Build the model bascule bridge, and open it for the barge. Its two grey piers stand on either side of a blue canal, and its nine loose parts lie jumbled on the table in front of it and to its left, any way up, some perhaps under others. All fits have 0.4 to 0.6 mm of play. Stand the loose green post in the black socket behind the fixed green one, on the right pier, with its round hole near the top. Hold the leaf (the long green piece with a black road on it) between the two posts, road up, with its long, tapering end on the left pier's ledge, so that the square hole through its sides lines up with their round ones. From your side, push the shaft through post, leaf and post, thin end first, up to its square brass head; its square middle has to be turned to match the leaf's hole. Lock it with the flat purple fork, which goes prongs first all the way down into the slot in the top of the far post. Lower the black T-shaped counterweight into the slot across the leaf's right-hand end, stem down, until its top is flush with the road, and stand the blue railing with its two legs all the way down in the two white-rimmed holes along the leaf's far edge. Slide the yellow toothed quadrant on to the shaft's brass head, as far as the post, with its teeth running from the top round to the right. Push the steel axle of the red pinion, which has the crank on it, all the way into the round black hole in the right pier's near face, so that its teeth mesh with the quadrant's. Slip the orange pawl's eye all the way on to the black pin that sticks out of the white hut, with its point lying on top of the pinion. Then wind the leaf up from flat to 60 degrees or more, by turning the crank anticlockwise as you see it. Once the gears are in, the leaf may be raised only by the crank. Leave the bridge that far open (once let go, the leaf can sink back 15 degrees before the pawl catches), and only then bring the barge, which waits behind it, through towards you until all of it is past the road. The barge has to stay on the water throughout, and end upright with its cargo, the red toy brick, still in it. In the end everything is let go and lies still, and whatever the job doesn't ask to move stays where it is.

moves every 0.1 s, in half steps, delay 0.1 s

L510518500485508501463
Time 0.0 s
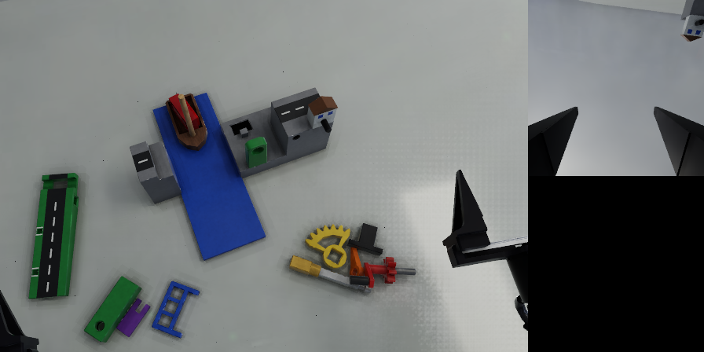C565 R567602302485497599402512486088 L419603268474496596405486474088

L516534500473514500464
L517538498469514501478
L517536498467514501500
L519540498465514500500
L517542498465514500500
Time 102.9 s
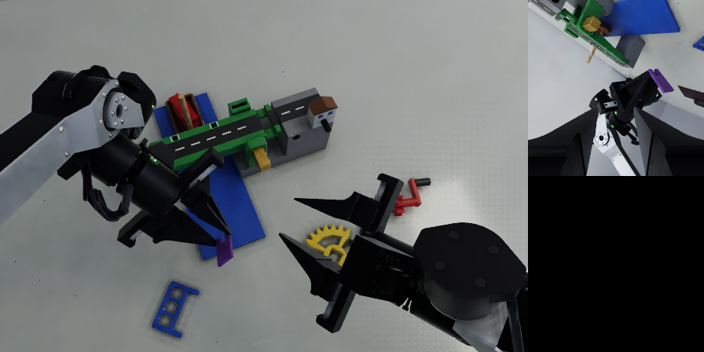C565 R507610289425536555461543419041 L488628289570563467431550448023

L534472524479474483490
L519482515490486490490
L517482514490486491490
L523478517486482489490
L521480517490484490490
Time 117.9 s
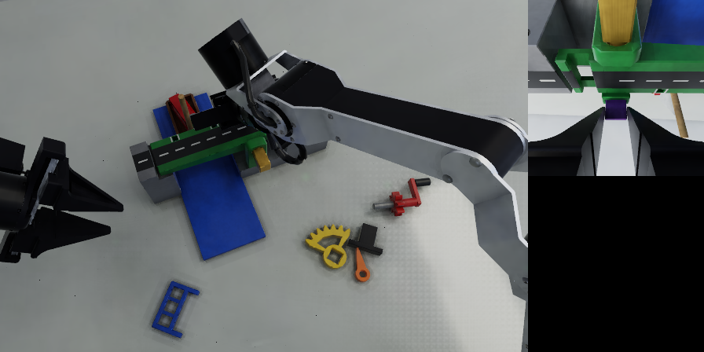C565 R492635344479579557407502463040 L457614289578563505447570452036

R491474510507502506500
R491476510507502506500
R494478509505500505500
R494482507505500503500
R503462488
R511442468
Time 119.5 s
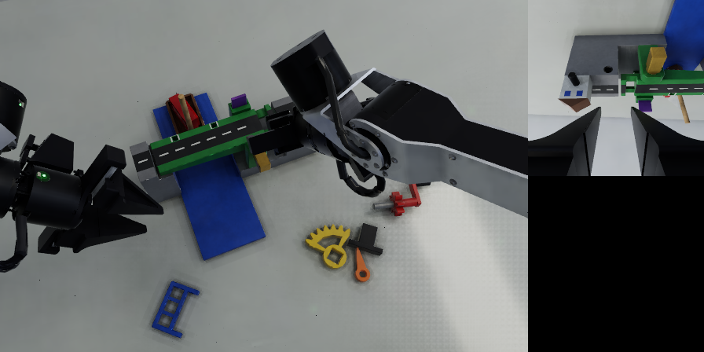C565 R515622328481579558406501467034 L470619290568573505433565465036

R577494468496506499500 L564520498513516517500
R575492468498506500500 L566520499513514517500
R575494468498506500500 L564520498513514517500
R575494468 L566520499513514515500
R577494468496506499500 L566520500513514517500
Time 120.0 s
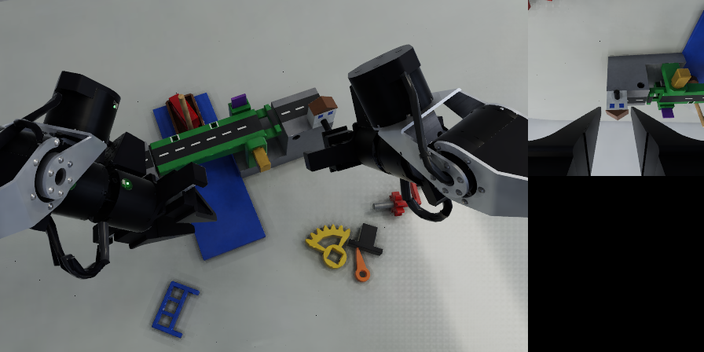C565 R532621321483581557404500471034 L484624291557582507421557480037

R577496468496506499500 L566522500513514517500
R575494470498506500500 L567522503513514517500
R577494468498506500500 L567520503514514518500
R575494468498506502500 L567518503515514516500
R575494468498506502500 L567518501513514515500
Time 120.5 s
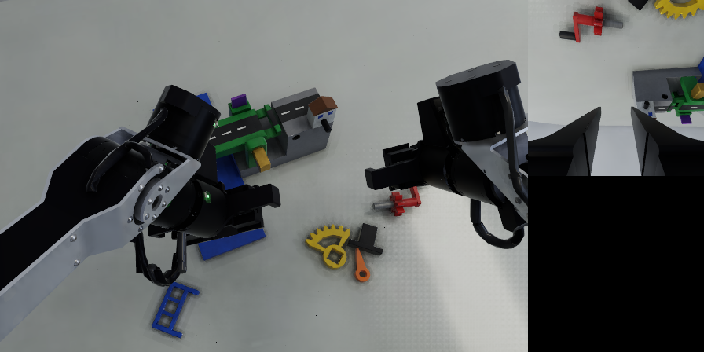C565 R549620314485582555403500474034 L498629291544589512411545495037

R575494468498508500500 L567520503513514517500
R573494469498508500500 L567522503513514517500
R573496467498506500500 L567522503513514517500
R575496468496508499500 L567520503513512517500
R575496468496508499500 L567520503513512517500
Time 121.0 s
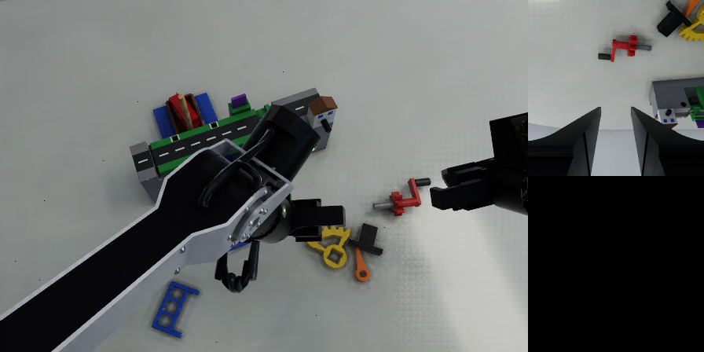C565 R566619306488584553403500477034 L513634293532593518405530509037

R573494469498508500500 L567522501513514517500
R575496468498510500500 L567522501513514517500
R573496469498510500500 L566522500513514517500
R575496468498510500500 L567522501513514517500
R570494471498508502500 L564522500511514517500
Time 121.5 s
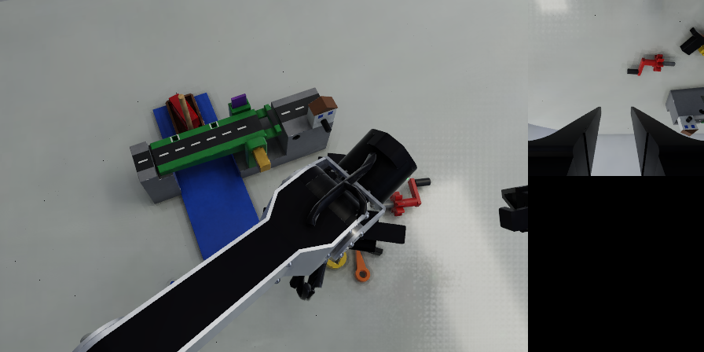C565 R583618299490585551402501480034 L528639294520594527403514522037

R562496473498510502500 L557520501509512514500
R548496480498508500500 L543514501508508512500
R525500489498506502500 L532518505506506508500
R509500496 L523522507503504505500
L515526505501504504500
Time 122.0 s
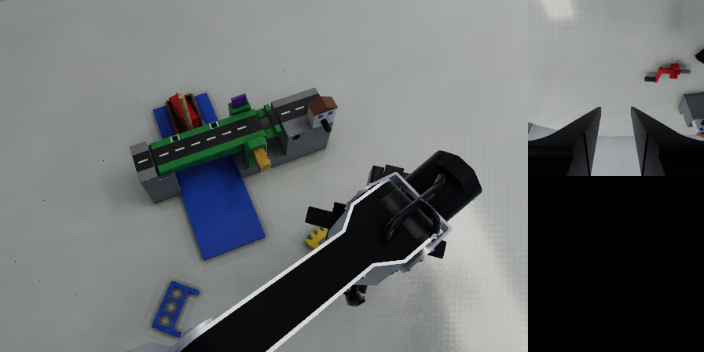C565 R592617295492586551401501484034 L537643295514594531404505528037

L511522505
L512516503503502503500
L511512505
L512512503502502502500
L511512505
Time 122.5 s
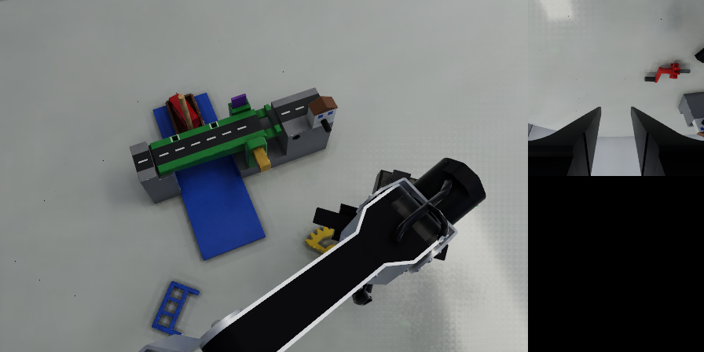C565 R592617295492586551401500485034 L539647296512594532405502530037

L509512504502502502500
L506508501
L502504498
hold
hold
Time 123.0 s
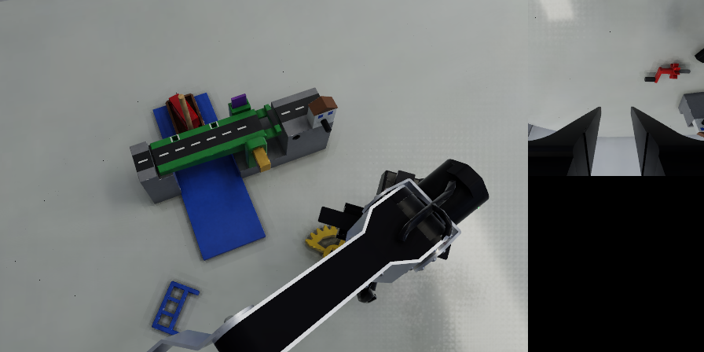C565 R592617295492586551401500485034 L540649297512594533405501530037

hold
L501512504
L502522509
L500528510
L499524512
L500514508
L503514507
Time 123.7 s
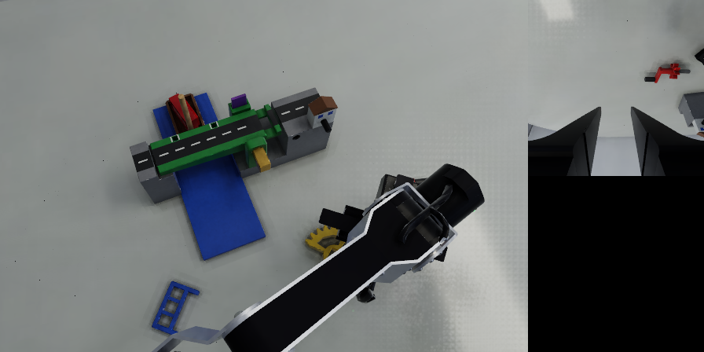C565 R592617295492586551401500485034 L541653297511594532405500531037

L502514509
L502514511
L500516510
L500512508
L501506506500498500463
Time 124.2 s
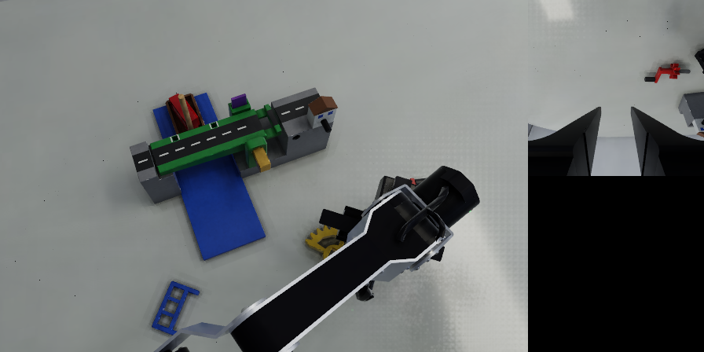C565 R592617295492586551401500485034 L541656298511594533405500532030

L501502506500500498463
L501498504500500498476
L497498503500498500476
L497500503500498500476
hold
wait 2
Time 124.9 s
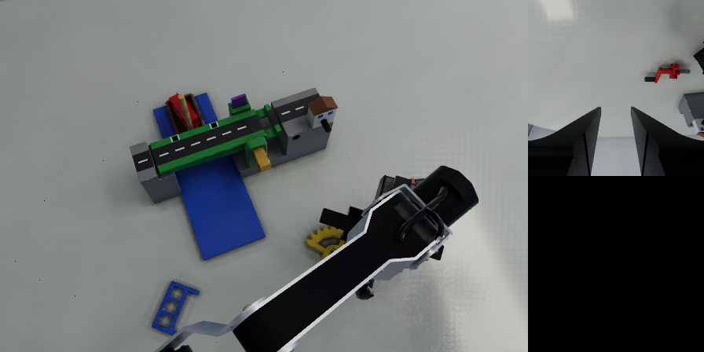C565 R592617295492586551401500485034 L541656299511594533405500531024

hold
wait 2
R478500497509488490500 L500470500
R456500494515478481500 L498440500
R462498494514482485500 L502446502
R462496494515484487500 L487438513500492492490
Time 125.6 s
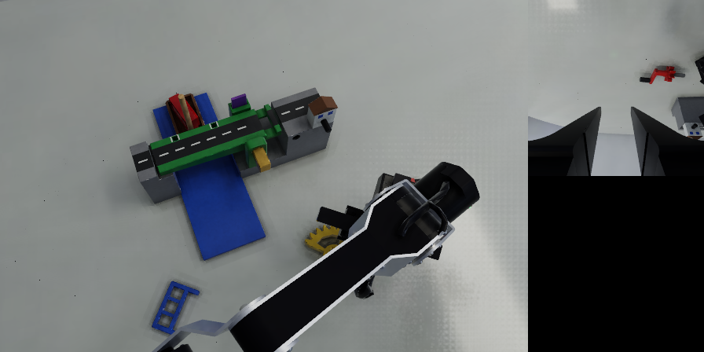C565 R587617294493583555403508475034 L540652298509594531405499531024

R459496493518480484500 L465440517494484490490
R461496493516480485500 L462448516495484493490
R464498494516482485500 L455452517495484493490
R462498496516482483500 L448454511492480490490
R460498495516482485500 L444456510490480491490
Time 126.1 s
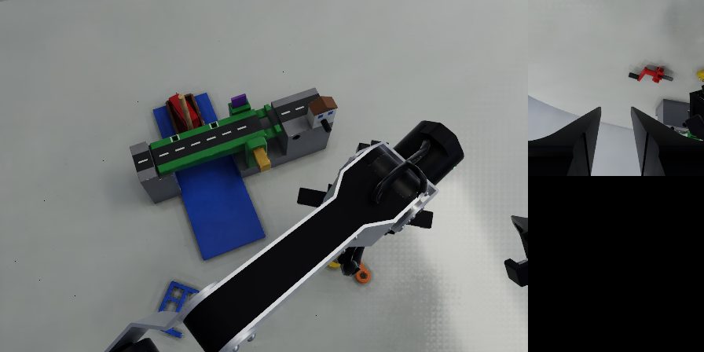C565 R578617292495578563410524464034 L531642302511596527402506518024

R458496495518480486500 L438454511490480491490
R457496492518478484500 L434452510490478490490
R457496492516478485500 L441454505492480490490
R454498494516476485500 L440454501492478492490
R452498493518476486500 L437456496490476491490
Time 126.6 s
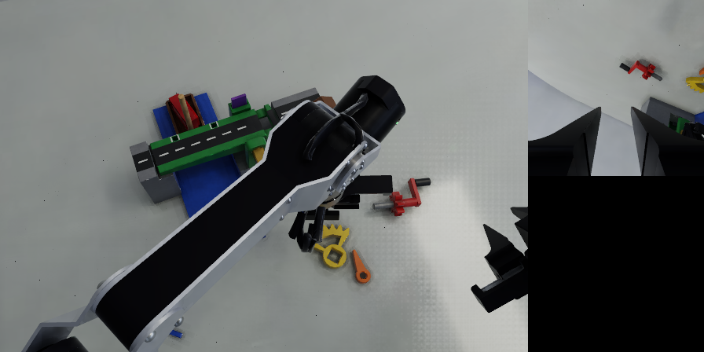C565 R569616291496570571421541455034 L517633303513597521401514499024

R455498492515478489500 L443460497492480492490
R453498491515478487500 L441458497492480490490
R452498493518476486500 L439458490490478490490
R453500491513476487500 L445460490492480492490
R451502491514478485500 L470474495497488495490
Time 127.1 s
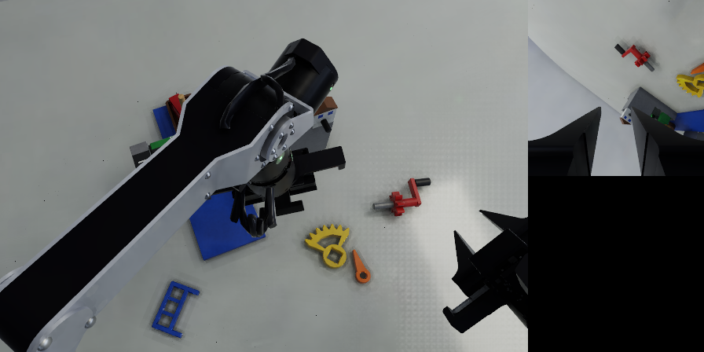C565 R560615289491561579435556449034 L502625302517598514404519479024

R443502489517474479500 L493488496
R435504487520468476500 L501494496
R436504485520468476500 L503496497
R436504485520470476500 L505494497
R438504486520470476500 L505496497
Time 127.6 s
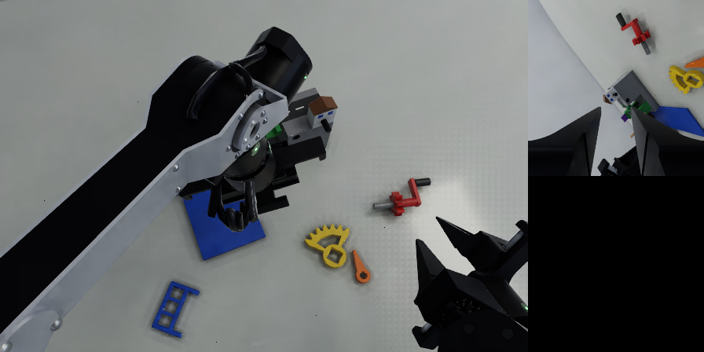C565 R546615287483550585459575448034 L500624302517598514405520477024

R438502486520470476500 L505496497
R440502486519472478500 L502496498
R440502486519472478500
R440504486519472478500
R440504486519472478500
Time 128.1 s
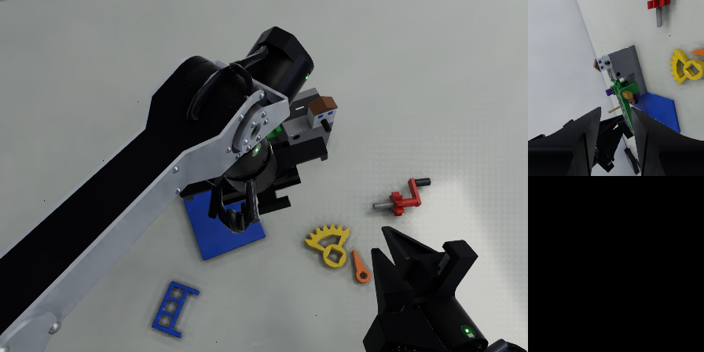C565 R529614283469538587492590457034 L501623302517597515405520477024

R441504487521474478500
R443502487521474480500
R442504485519474480500
R443504491517474479500
R444508495517476479500
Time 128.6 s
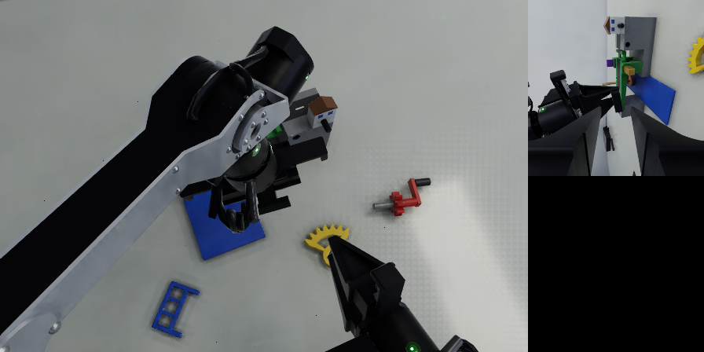C565 R516614281456531585517595474034 L501623302517597515405520477024

R467506499510488490500
R480512514
R482512525500498498500
R486514527
R489510522
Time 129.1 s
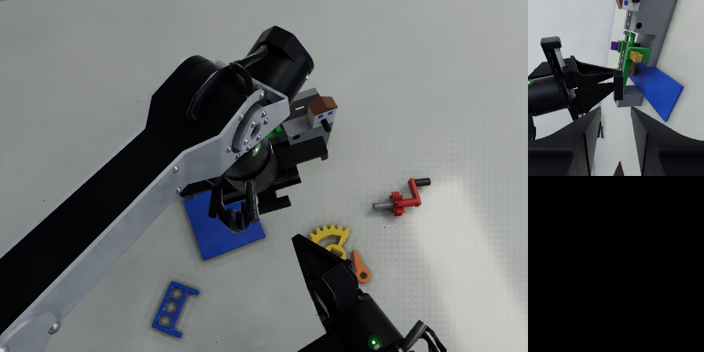C565 R509615284452529583523595480034 L501623302517597515405520477024

R490508518
R491506514
R493506513502500500500
R491504512
R493504513
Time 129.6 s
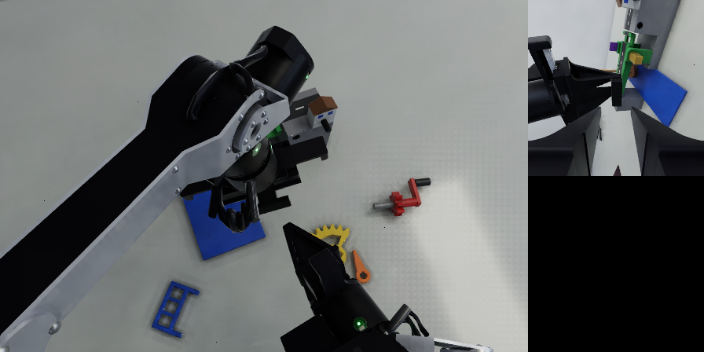C565 R507617287452529583524595481034 L501623302517597515405520477024

R493504511
R497502505
R498500502
hold
hold
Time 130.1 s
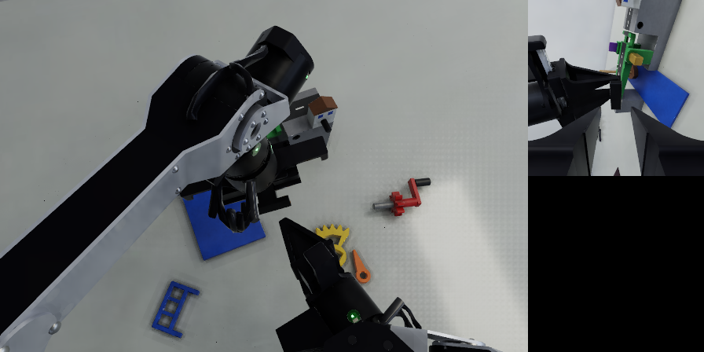C565 R507618289453529583525595481034 L501623302517597515405520477024

R491500512
R483502521500502500500
R483504523
R484504517498504500500
R491502512
R493502511
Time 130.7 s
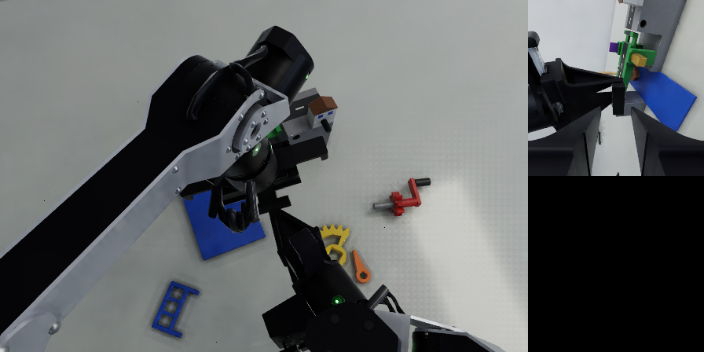C565 R503618293454529584524595480034 L501623302517597515405520477024

R493506513
R493506513
R493504513
R493502511
R494500507500500502466
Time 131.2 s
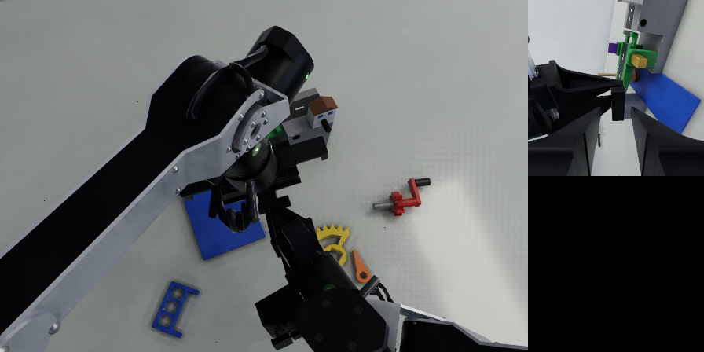C565 R502620295455530584525595479034 L501623302517597515405520477024

R497500503500500502466
R500498502500500500480
R498496502502500502485
R498496502502500502485
R500496500502500502485
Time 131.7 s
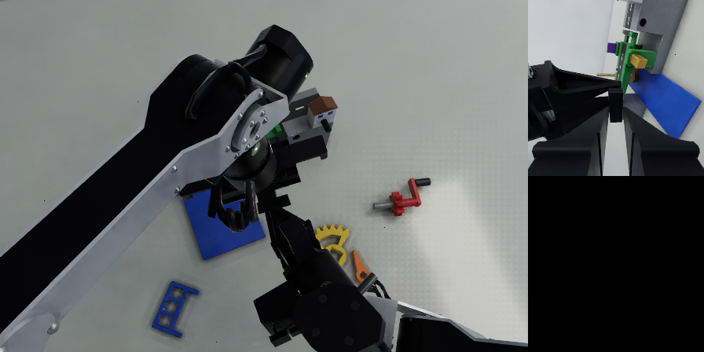C565 R502620296455530584525595479016 L500623302517597515405520477024

R500496500
R500496500
hold
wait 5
L502502498500502500514
L502502498500502500514
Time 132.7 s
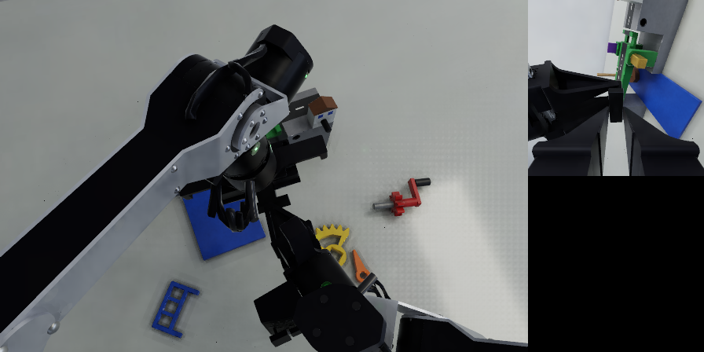C565 R502620296454530584525595479016 L501623302517597515405521477025

L500500498500500500512
L495500503
L495500503
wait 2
L491472496
L485442493
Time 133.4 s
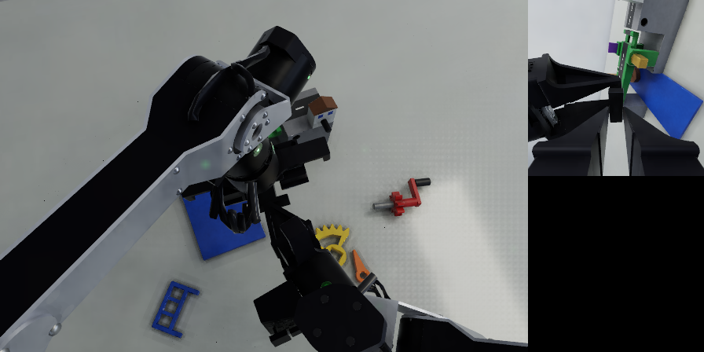C565 R502620296454530584524595480016 L501622301517598513405520477037

L489434495
R499500504496504501490 L470442495507502497500
R500500508493508505490 L445456492507504497500
R500496510494508507490 L439468490
R502498517490514506490 L435474489504500499500
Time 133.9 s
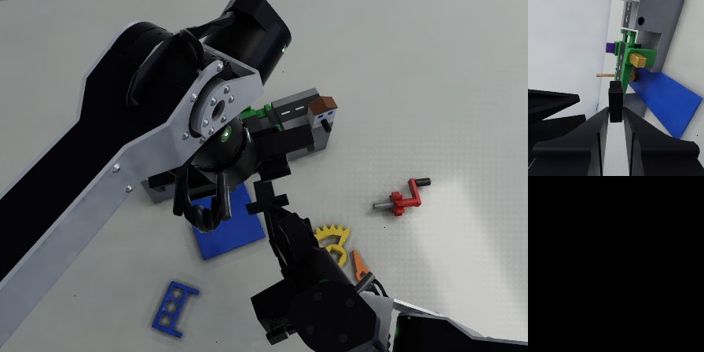C565 R501620296456532584522595476016 L492609299519597517404522480037

R503500523486520509490 L432478485504502499500
R500496527486522509490 L427480486504502499500
R500494527488520509490 L427476488506502499500
R501496525488520509490 L425476487506500499500
R501498525486520509490 L427476488506500499500
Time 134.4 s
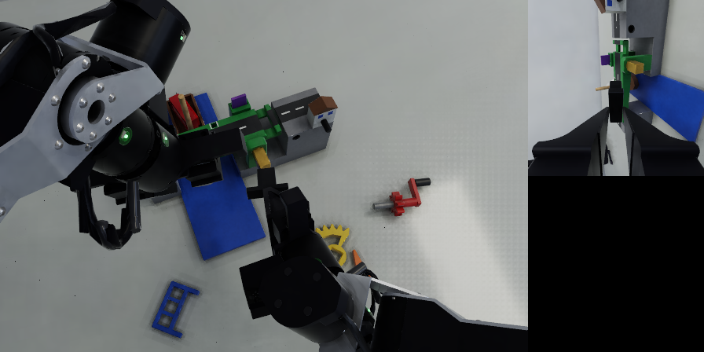C565 R501620302466539586508592461016 L476605296519596520404522485037

R500496529483524511490 L454486494
R500494535480528514490 L482494496
R499494539478530516490
R500496537478530516490
R499496533481526512490 L473494494502502498500
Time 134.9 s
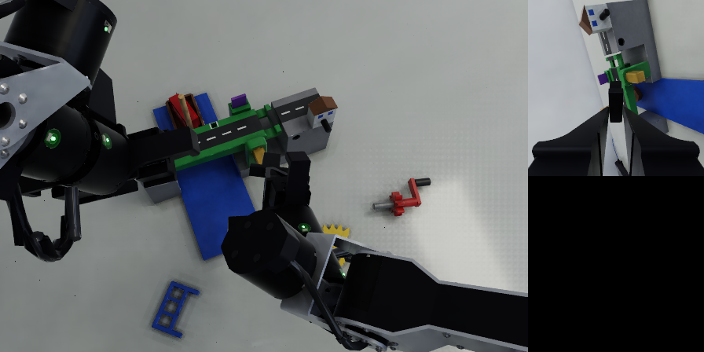C565 R502619309481552584486583446016 L469602296519595523404523484037

R498496528484522509490 L445486490504504499500
R498498526486520509490 L425478489506500499500
R500498529483522513490 L452482493
R501498533478526514490 L480494496
R500496537478530514490 L497500497
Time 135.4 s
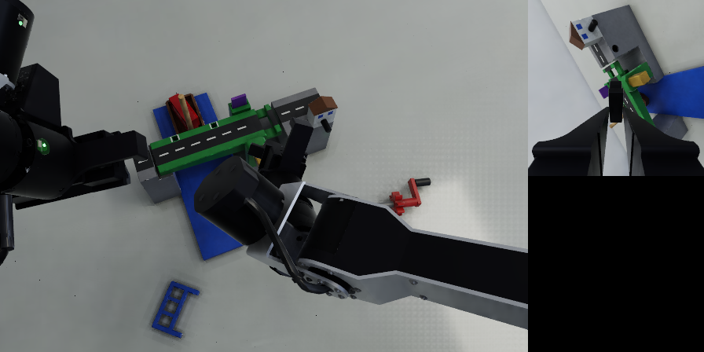C565 R502619315490564577466570437016 L459599294520594526404524487037

R498496536478530514490
R498498536478528514490
R500498537478528514490
R499498539478530516490
R500498537476530515490
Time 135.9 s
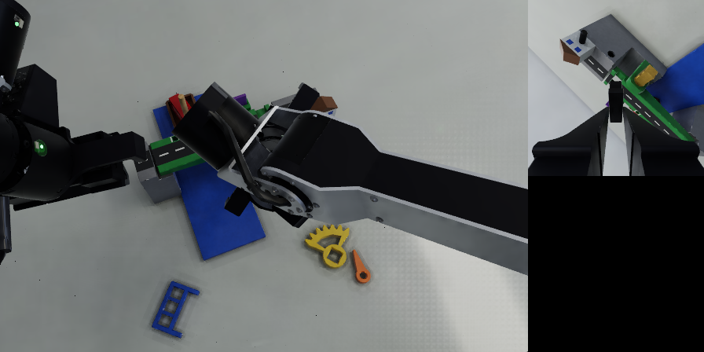C565 R501618323499577564442552437016 L459599294520594526404524487037

R500496537477530513490
R499496539478530514490
R499496539478530516490
R500498537478530516490
R500498537478530514490
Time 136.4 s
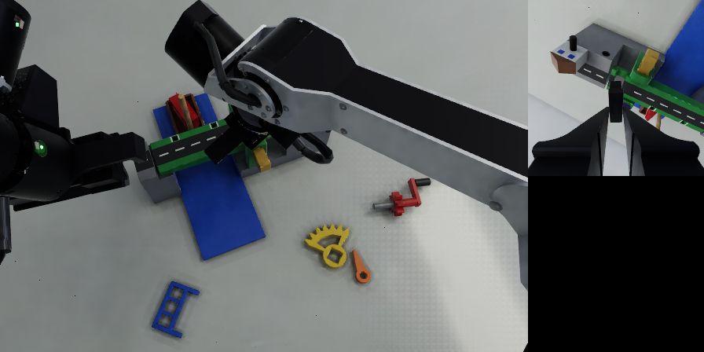C565 R501617330502589546421530447016 L459599294520594526404524487037

R500500537478528514490
R499502539478528514490
R500504537478528514490
R501502525488518509490
R501512513495508503490
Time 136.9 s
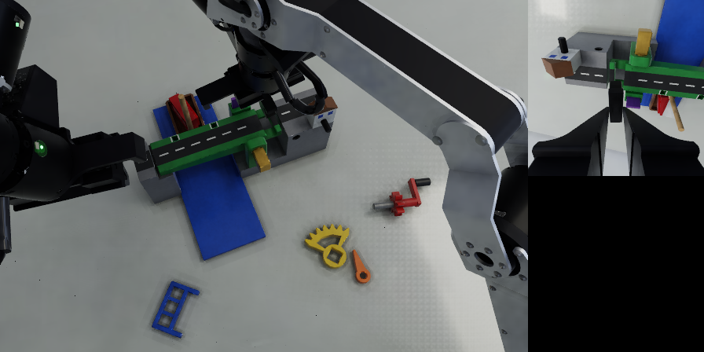C565 R501617338500595531408512462016 L459599294520594526404524487037

R502518502
R500522500
R500522500496502501490
R502522500
R503520503
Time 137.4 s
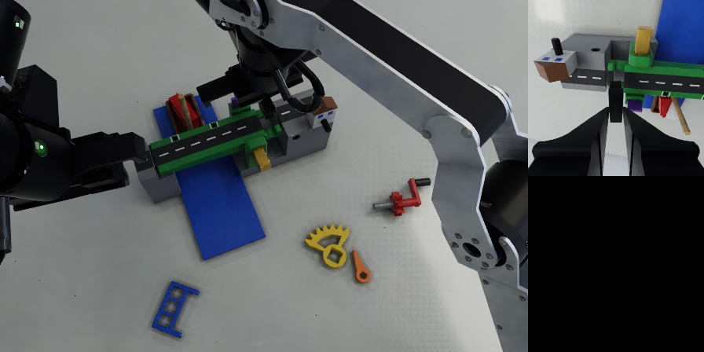C565 R500621338500596529408511462016 L459599294520594526404524487037

R503520503498504500490
R502512500
R502506500
R502504500
hold
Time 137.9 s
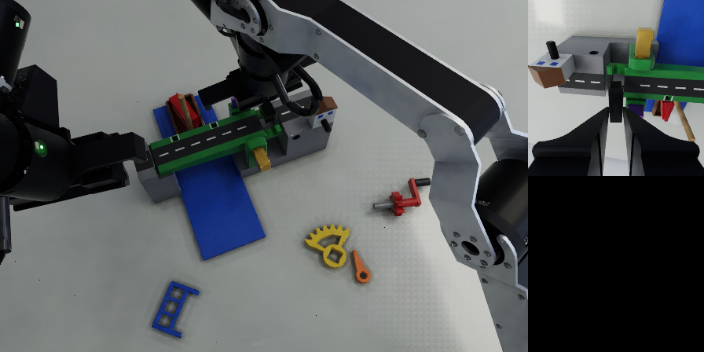C565 R501623338500596528408511463016 L459599294520594526404524487037

hold
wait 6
R502502498500498500490
R505506497498496500490
R503506497494496499490
R502508500492498498490
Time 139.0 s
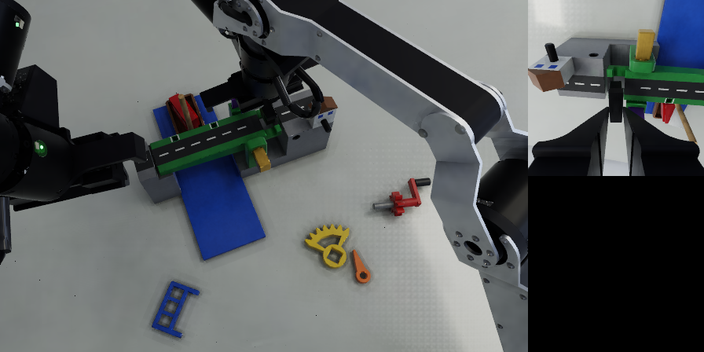C565 R501625338500596527408510462016 L459599294520594526404524487037

R496510499
R495514497
R492512492
R489510493498500502490
R498512498495500511490
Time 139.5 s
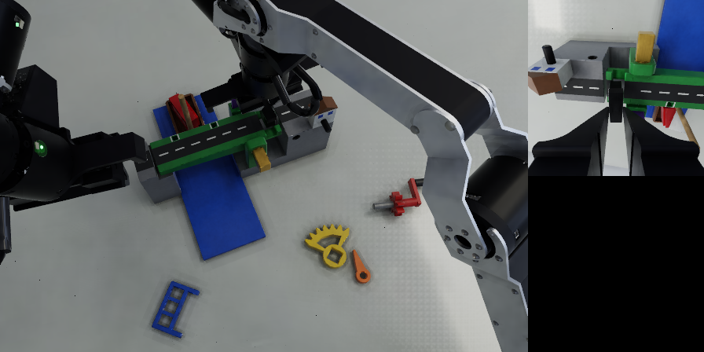C565 R501626338500597525408510463016 L459599294520594526404524487037

R506516499491498521490
R511516496491498514490
R509508496494500507490
R504506499
R500506500
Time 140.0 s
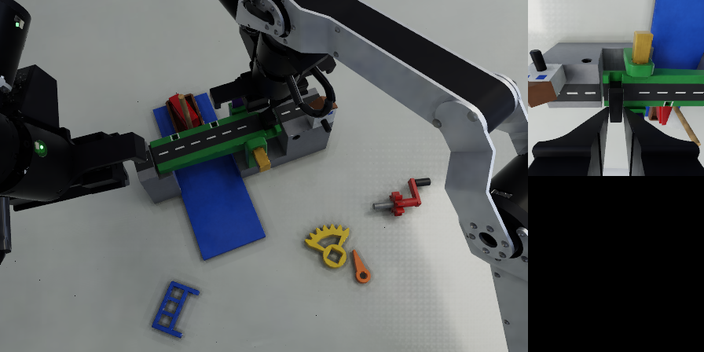C565 R501628339489597521407498463016 L459599294520594526404524487037

R500506502
R499506506
R499506506502498498490
R497504505506498499490
R498504498512498503490
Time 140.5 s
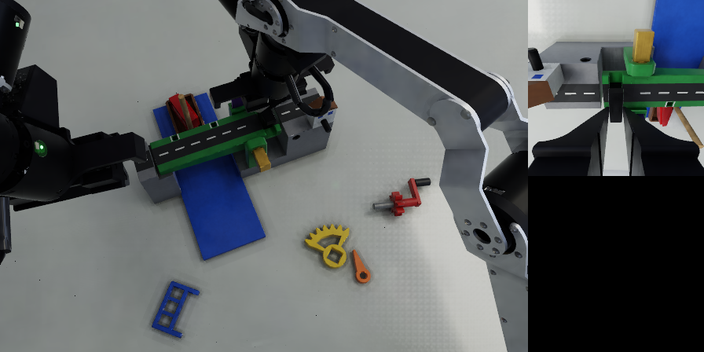C565 R501630339489597521407498463016 L459599294520594526404524487037

R497500493520498502490
R499498494516500502490
R501500494512500501490
R501504494508500502490
R501504496
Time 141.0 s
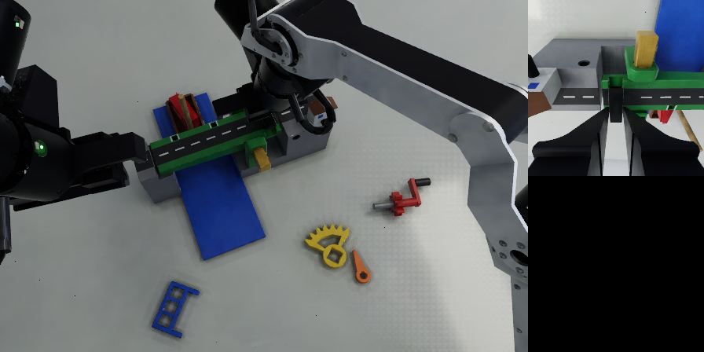C565 R501631339487594530407499463016 L459599294520594526404524487037

hold
hold
R500496498
R500496498
R500496498
hold
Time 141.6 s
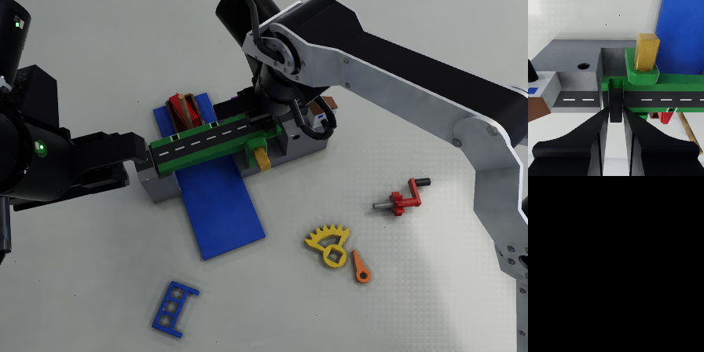C565 R501632338487594531407500463016 L459599294520594526404524487037

hold
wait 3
R500506500
R502512502
R502516502
R500516502
